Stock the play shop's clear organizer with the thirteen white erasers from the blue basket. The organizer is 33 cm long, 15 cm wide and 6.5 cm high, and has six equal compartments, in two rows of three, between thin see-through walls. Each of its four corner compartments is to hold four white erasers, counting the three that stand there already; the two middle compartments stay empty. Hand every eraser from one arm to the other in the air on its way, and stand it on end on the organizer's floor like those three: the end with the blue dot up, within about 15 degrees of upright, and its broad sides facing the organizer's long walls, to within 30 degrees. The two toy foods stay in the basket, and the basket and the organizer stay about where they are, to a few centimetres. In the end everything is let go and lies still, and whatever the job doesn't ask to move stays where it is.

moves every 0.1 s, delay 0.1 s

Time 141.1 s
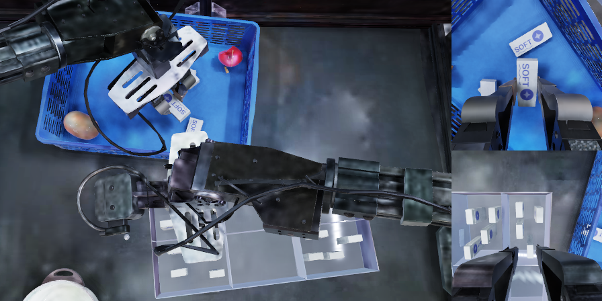C575 R496650269486599498510499401017 L487666311508599493425502434019

R551463559491521500531 L523475505498551472490
R552467559489524500531 L524476504501550469490
R551470559484532501519 L527476504505548466490
R550471559480539502500 L528476504508546464490
R546480555475545502500 L531476505513544462490
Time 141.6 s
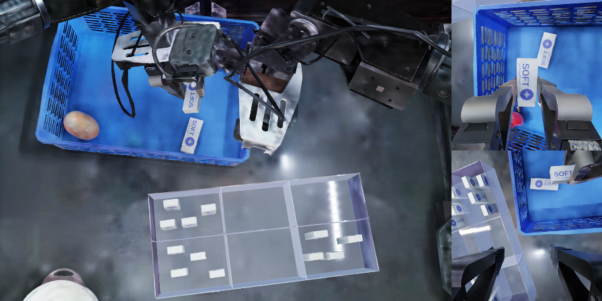C575 R518634298483597485467480408047 L498656311539588473412545518019

R541486551473549502500 L533474506516542461490
R532486541472550505500 L539471506519539459490
R527487533471550506500 L543467507521537458490
R520491525470549508500 L548460506521529463490
R515492521470548510500 L552454503519523467490
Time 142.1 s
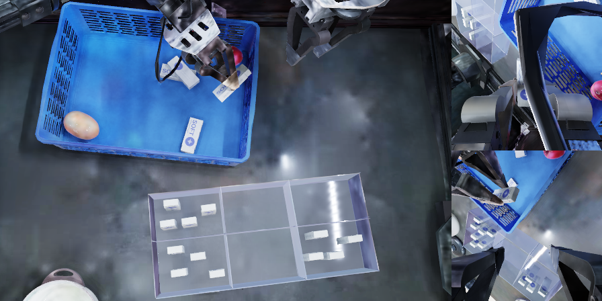C575 R533629317459585468418450472047 L513647313565567463476564573019

R506496514471545512500 L543459502513514477490
R500500510472543513500 L533468499507509486490
R489511500480529510500 L517486498502504494490
R480520491487516506500 L506500498499502498490
R479520487493506503500 L502501499
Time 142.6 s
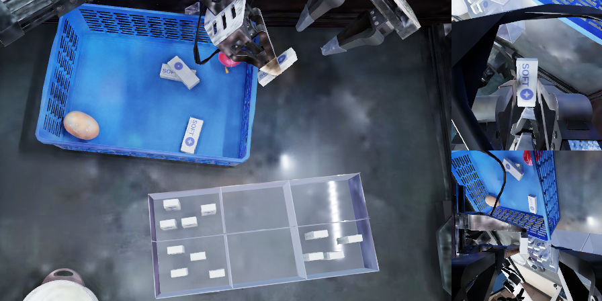C575 R533632320432567472427441536047 L525640314570559460498558582019

R481515487496502501500 L502495499
R487512491497501500483 L502493500
R492511495497501500483 L502491500
R496509496497500500489 L502491500
R498507498 L502491500
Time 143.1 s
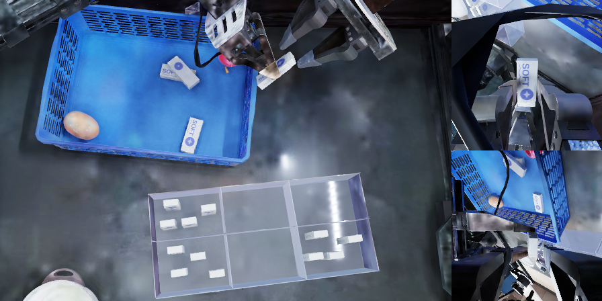C575 R528635317430566472429441538031 L525641313570559459498559581019

R498506498 L502492500
R498506498 L501493501
R498506498 L501493501
R498504498 L500495501
R499503498 L500495501
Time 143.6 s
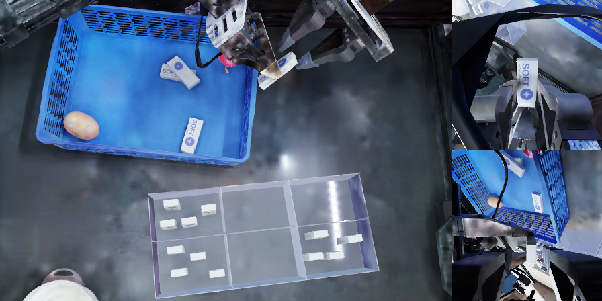C575 R527636317430566471429442539031 L525640313570558459498559581019

L500495501
L500496501
L500495501
L500498501
L500498501
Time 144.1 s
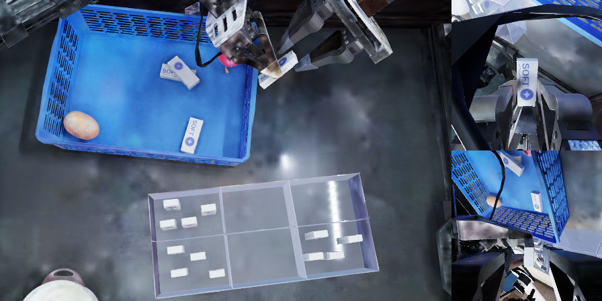C575 R527636317430565471429442539031 L525640313571558459499559581019

hold
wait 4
R500500500501500500470
R500500500501500500470
R500500500500500500483
R500499500500500500492
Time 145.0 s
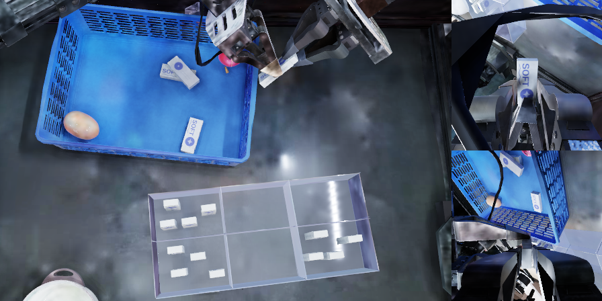C575 R527636317430566471429442539008 L525639314571558460499558581019

R500499500500500500493
R500499501500500500493
L500500499500500500521
L500500499500500500521
L500500499500500500518
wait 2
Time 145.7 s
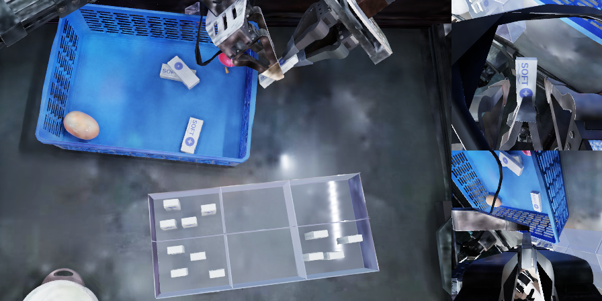C575 R527636316431566470429442539008 L525639314571558460499558581039

hold
hold
L492491505500499500500
L484481512501499499500
R506489506503499501493 L480483517511507500500
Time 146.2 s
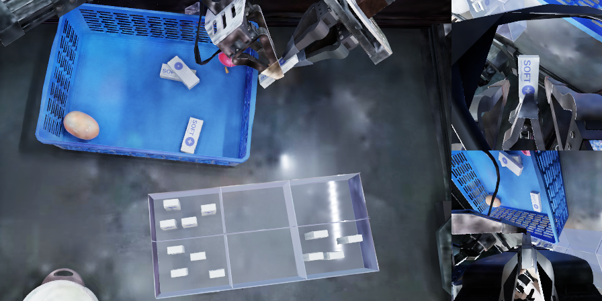C575 R527636316431566470428442539008 L524637314572557460499558582039

R513479511506499501493 L478493518521516502500
R520478502515487498493 L481500510533529503500
R525479492523475495493 L484506503539538504500
R526487473529462493493 L484515501540544506500
R525495459532455491493 L484519500539547507500
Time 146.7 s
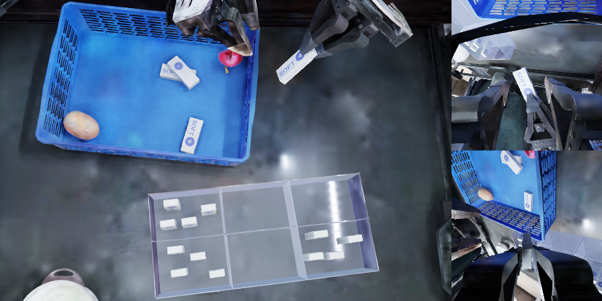C575 R534632316439573469421440513008 L515631320557574465532519593039

R520501450534451492493 L482523501536549509500
R518507446533450493493 L480526504534549509500
R517512447531449494493 L476528503531550511500
R516516449531449494493 L473529501529550512500
R513522450530449494493 L467535497526550513500
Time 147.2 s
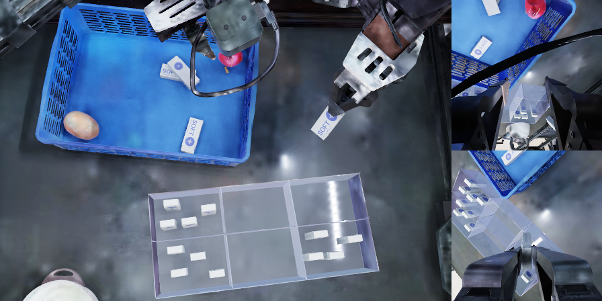C575 R541633295469592476441462429008 L506639321525595480590485541039

R511526451529448495493 L465542495524550514500
R508529463525454496493 L468548491518537511500
R506530475522461497493 L473550488513525508500
R504530489514476497493 L484540485507512505500
R503529496507487497493 L492531483503506503500
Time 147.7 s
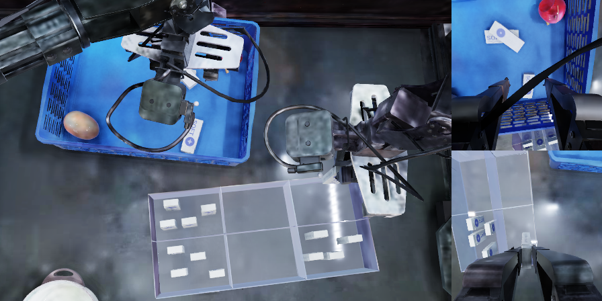C575 R544644277484599498508499400008 L493657316505600501597495477039

R505523498502495497493 L495528484500502504500
R507520497500497496493 L495529486498502506500
R506514498500498497493 L495523491498501506500
R505510498 L495519495499500505500
R504508499 L494517497499500505500
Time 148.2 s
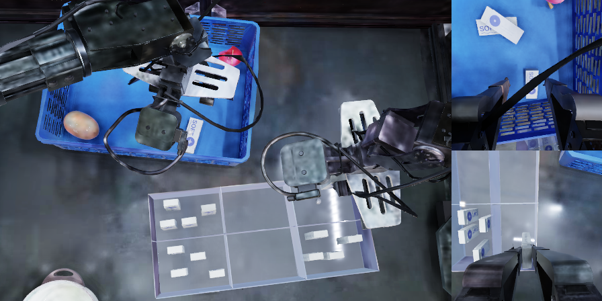C575 R545649277486599499512501401008 L493661312504600501597497474039

R504507499 L495516497499500504500
R504507499 L496516498499499504500
R503506499 L496515498499499504500
R502504499 L497512498499500503500
R502504499 L498506499
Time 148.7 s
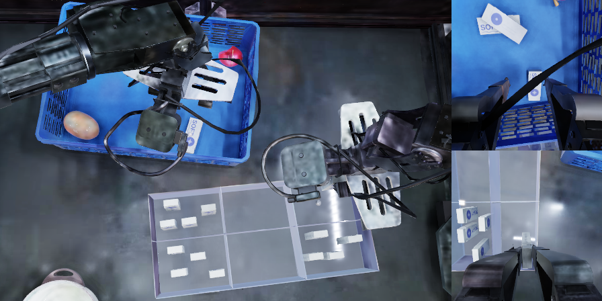C575 R545650277487599499513501401008 L492665312501600500597499474039

L498504499
L499502499
hold
hold
hold
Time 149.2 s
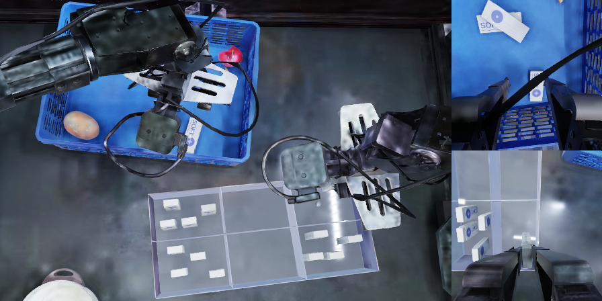C575 R546651276487599499513501401008 L492666311500600499597500474039

hold
R500505500 L503497494
R500511500 L505494488501500498500
R500525500 L505509478500500499500
R500535500 L506521473500500500500
R499534500 L505525481
R499529499 L503529491
